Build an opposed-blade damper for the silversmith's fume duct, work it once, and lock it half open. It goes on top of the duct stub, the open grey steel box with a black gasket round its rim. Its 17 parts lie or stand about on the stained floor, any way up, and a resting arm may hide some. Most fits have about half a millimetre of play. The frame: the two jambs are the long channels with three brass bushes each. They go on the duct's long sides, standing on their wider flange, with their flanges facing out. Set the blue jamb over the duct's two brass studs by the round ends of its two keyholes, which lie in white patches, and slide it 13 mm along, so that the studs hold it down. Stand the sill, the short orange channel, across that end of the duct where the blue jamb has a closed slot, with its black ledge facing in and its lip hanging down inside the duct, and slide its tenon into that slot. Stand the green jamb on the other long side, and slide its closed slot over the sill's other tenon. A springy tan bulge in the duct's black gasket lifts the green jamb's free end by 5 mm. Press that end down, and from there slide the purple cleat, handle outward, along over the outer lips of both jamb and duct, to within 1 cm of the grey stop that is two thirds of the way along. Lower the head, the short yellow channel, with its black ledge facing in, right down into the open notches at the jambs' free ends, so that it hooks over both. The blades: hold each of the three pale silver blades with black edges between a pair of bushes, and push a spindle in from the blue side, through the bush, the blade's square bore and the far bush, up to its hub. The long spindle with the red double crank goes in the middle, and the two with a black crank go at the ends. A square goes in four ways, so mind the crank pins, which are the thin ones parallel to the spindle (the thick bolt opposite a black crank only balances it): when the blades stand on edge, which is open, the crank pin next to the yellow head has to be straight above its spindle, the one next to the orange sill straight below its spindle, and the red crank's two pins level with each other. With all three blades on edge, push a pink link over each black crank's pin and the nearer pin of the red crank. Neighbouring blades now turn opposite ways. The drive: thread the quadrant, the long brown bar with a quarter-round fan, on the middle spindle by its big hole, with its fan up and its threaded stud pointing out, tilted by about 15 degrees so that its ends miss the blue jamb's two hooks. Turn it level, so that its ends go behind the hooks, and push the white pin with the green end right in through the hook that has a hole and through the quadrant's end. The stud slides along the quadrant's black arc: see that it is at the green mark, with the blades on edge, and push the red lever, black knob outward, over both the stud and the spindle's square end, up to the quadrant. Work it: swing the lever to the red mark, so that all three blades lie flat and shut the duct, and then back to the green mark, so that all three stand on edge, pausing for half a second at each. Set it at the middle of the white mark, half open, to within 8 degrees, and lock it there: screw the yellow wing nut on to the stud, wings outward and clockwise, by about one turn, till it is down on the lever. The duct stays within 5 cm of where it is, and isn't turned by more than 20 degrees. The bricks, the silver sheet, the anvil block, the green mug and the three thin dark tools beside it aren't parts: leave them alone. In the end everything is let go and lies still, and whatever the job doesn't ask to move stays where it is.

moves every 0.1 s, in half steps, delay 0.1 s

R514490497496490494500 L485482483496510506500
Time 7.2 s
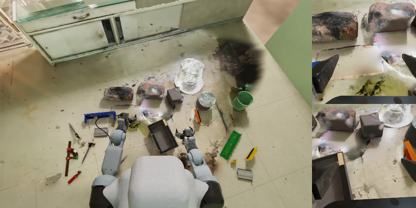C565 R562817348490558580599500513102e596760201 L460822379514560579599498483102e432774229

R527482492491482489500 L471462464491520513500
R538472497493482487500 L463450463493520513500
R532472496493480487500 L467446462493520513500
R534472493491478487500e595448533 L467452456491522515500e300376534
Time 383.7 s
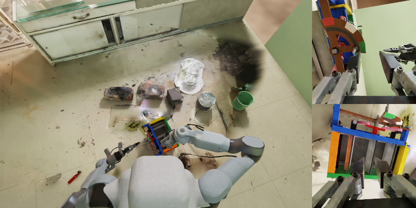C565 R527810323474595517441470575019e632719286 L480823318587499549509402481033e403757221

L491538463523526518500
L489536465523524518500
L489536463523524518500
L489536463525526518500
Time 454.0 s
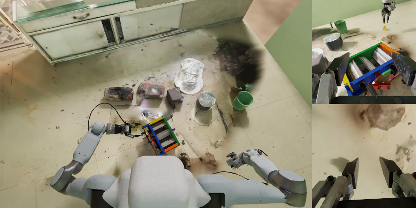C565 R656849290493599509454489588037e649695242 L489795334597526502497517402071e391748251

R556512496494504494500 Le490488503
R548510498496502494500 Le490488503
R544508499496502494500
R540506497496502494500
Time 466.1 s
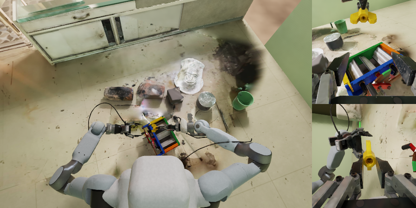C565 R510785336404528505528595516021e637719276 L489795334597526502497518402071e390747252

R502538498
R502538498
R502532500e491500519
R502530498e492496521
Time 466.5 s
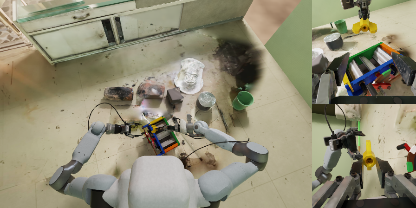C565 R510791336404527505528595516021e636721278 L489795334597526502497518402071e390747252

R504520498
R502516500
R500516500
R500514498
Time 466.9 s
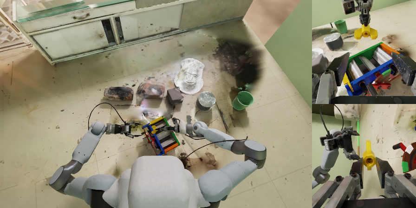C565 R510794336404528505528595516021e635720280 L489795334597526502497518402071e390747252

R502516496
R502516498e495494514
R502518498e493494517
R502518498
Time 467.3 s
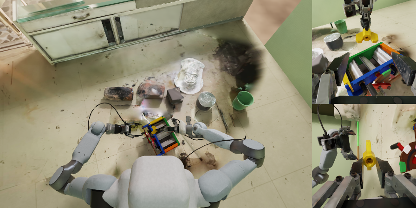C565 R510797335404528505528595515021e634721281 L489795334597526502497518402071e390747252

R502510500
R502506498
hold
hold
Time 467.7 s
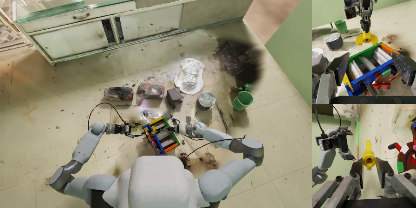C565 R511798336404528505528595516021e633721282 L489795334597526502497518402071e390747252

hold
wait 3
L526506500
L552514502
L566512499
